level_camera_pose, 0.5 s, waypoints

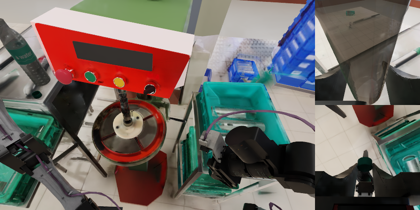R 198 514 156, -45 84 29, 54 0 84, 29. L -732 393 503, -75 -6 66, 66 1 75, 66. Camera 805, 2 77 64, 100 -3 0
R550628289455584529554500584029 L317598376425494566566501575066

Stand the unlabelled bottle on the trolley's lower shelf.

R550628289455584529554500584000 L318595375425491566566500575025
